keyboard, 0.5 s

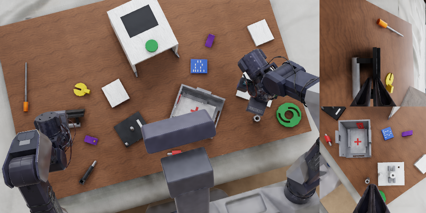R 279 1152 201, 1 100 -1, 35 1 94, 0. L -304 1270 157, -6 82 57, -8 -58 81, 7. Camera 1342, 0 99 15, 100 0 0

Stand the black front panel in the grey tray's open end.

R> a19 r19 w3 k5 e15 j4 z33 L> d48 r36 w17 k1 q6 l9 x7
